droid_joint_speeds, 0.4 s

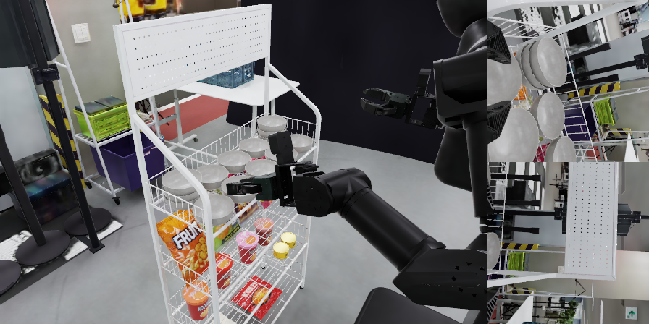R joints 57 0 -7 -142 -4 -9 10, 345 -242 274, 99 10 7, 10 -99 5, 89. L joints 25 33 1 -131 23 36 8, 479 264 133, 91 -13 -40, -21 -96 -18, 46. Camera 7 872 643, 51 -70 -50, -81 -59 0

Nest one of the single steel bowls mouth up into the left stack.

[0.00, 0.00, 0.00, 0.00, 0.00, 0.00, 0.00, 0.00, -0.92, 0.45, -0.53, 0.41, 0.14, 0.71, -0.65, 0.62]
